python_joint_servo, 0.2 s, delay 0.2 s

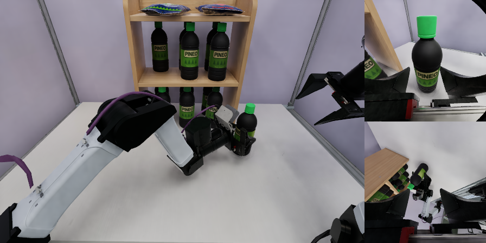R joints -24 89 86 -72 -20 54, 306 -348 220, 37 22 -90, -88 -21 -42, 87. L joints -51 146 81 76 10 -1, 385 -207 83, 49 -85 18, -87 -50 -1, 87. Camera -137 7 459, 84 0 -54, 0 -100 1
right.servo_j([-0.413, 1.547, 1.501, -1.261, -0.350, 0.936])
right.gripper.move(0.087)
left.servo_j([-0.887, 2.554, 1.407, 1.326, 0.168, -0.023])
left.gripper.move(0.087)

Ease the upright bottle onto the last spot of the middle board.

right.servo_j([-0.413, 1.547, 1.501, -1.263, -0.350, 0.936])
left.servo_j([-0.894, 2.585, 1.436, 1.282, 0.167, -0.027])
left.gripper.move(0.047)
